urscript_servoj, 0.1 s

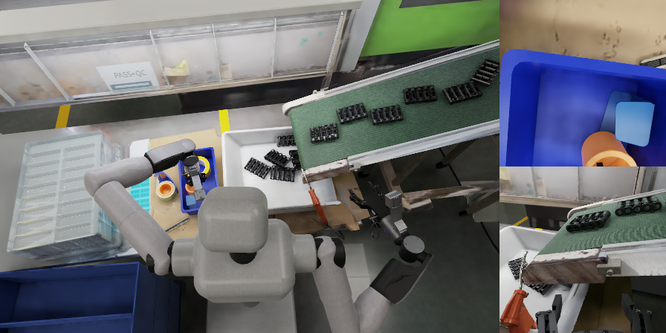R joints -48 16 71 -121 39 20 66, 263 -426 274, 90 36 -24, 37 -93 0, 70. L joints -101 44 128 -94 6 -23 -60, 397 216 63, -2 2 -100, -31 95 3, 20. Camera -179 -27 1287, 48 1 -88, -2 -100 -2
servoj([-0.8349, 0.2844, 1.2338, -2.1070, 0.6844, 0.3563, 1.1532]) # right
rq_move(0) # right
servoj([-1.7558, 0.7629, 2.2254, -1.6478, 0.1114, -0.4038, -1.0421]) # left
rq_move(182) # left

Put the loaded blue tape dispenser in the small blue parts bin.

servoj([-1.8290, 0.8135, 2.2138, -1.6869, 0.0534, -0.4042, -1.1073]) # left
rq_move(183) # left
